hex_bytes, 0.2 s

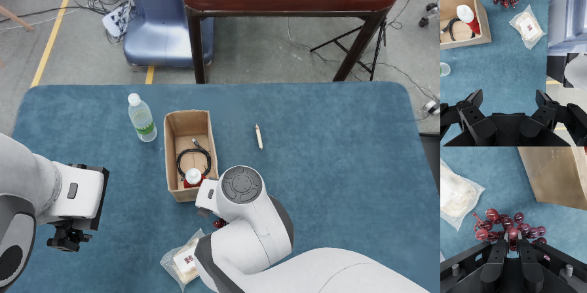R 38 777 125, 0 100 0, 28 0 96, 11. L -251 549 94, 2 100 1, -4 1 -100, 85. Camera 864, 0 92 39, 100 0 0

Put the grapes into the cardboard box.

80A80454E800800800FF0800800800800800800002
